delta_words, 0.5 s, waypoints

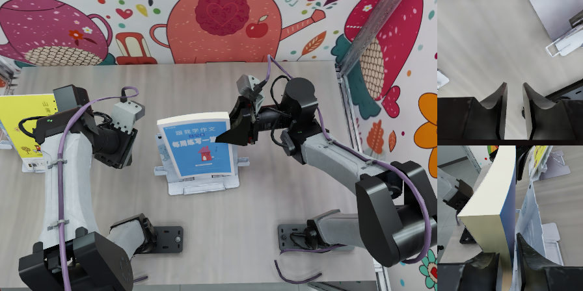R -7 603 251, -99 2 -13, -12 32 94, 14. L -245 677 217, 24 94 25, 87 -9 -48, 20. Camera 810, -1 94 35, 100 1 0

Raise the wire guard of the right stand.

R left 2 up 5 near 5 tipaway 4 tipleft 1 close 14 L right 0 open 1
